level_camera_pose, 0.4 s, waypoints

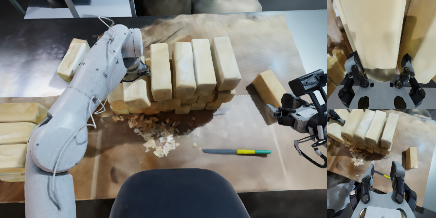R 320 478 220, -29 63 72, 92 -1 38, 48. L -117 649 425, -2 98 21, 100 1 9, 106. Camera 922, 0 92 39, 100 0 0
R580619305471563572592499538048 L471662356498598521600501509106

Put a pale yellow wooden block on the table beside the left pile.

L466658349498598521600500509100
